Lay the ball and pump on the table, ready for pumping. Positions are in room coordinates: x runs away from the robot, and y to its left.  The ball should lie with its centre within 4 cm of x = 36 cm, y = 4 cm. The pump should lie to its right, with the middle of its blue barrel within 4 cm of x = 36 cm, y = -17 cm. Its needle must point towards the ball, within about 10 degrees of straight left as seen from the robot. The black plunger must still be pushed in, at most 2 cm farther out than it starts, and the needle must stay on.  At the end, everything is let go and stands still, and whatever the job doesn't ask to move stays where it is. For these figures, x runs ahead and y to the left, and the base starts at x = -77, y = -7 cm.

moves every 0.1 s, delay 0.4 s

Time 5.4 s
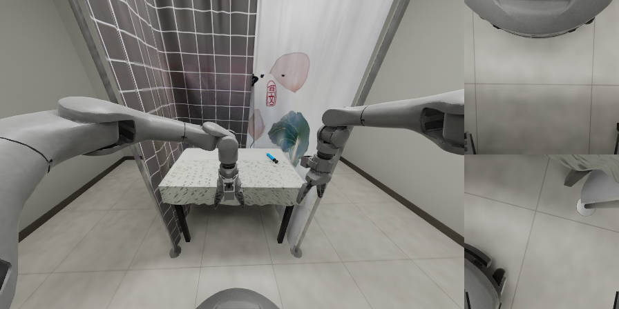C529 R596630368501600498596500528119e610523303 L497632359500600504400500496119e433508317 E500530

R502499500e494484503 L501498501e513483497
R495493507 L504493504
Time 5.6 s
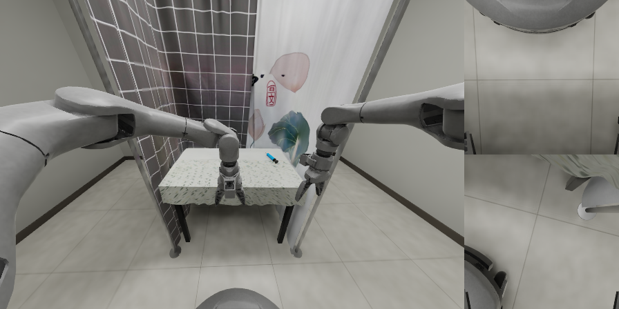C529 R595629369500600498596501529119e609521303 L498630360500600506400500498119e435505317 E500530

R496495504 L503495502501501500500
R499498501e493489504 L502497500
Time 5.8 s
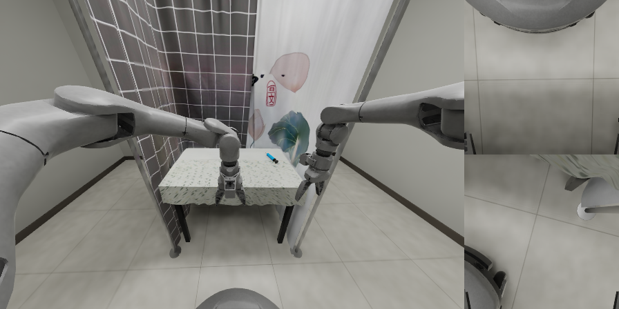C529 R596629369501600497596500528119e608520304 L498630360500600506400500498119e435504317 E500530

R501499500499500499500e492486504 L502498499500501500500e507491498
R496494506 L502498499501502500500e508489497
